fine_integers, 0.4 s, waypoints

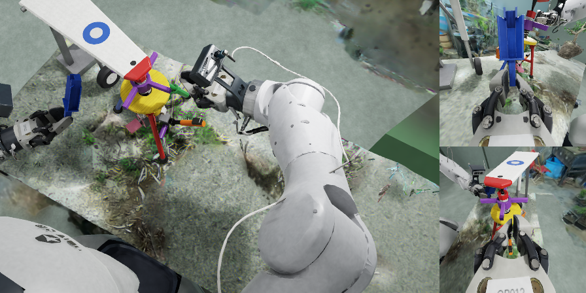R 497 48 230, -8 97 -25, 100 8 -1, 0. L 341 268 122, 80 -60 5, -59 -76 28, 12. Camera 176 -213 956, 30 17 -94, 48 -88 0
49684,4825,23007,-13294,-14246,-10204,0,34102,26796,12201,17807,-3325,16976,1234

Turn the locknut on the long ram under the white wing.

49202,9311,22870,-13389,-14169,-10246,0,34089,26790,12183,17813,-3319,16977,0
